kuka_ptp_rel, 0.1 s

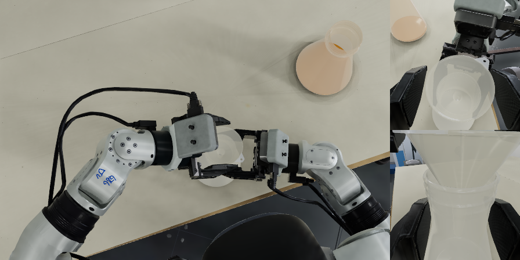R joints 3 -25 9 -20 22 3 52, 226 -36 98, 45 89 0, 89 -45 -1, 46. L joints -69 53 -53 -17 -57 31 -44, 223 -49 153, -22 -84 -49, -97 25 1, 63. Camera 93 55 933, 21 -9 -97, -37 -93 0

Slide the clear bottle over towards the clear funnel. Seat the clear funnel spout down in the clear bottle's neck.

R: GRIP(35.8)
L: PTP_REL {A1 -0.01, A2 -0.06, A3 -0.03, A4 0.04, A5 0.11, A6 -0.16, A7 -0.22}
L: GRIP(75.7)
